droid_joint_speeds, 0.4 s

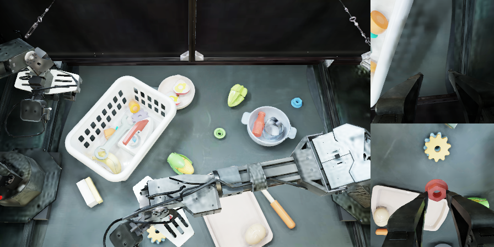R joints 10 40 -39 0 89 -29, -100 54 123, 1 -1 -100, 77 64 0, 23. L joints 57 -22 41 3 68 149, 207 347 137, 6 1 -100, 6 100 1, 35. Camera -222 7 851, 44 1 -90, 1 -100 -1

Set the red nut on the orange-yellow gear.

[0.04, 0.24, -0.32, 0.00, 0.08, 0.04, 0.85, 0.00, 0.00, 0.00, 0.00, 0.00, 0.00, 0.41]
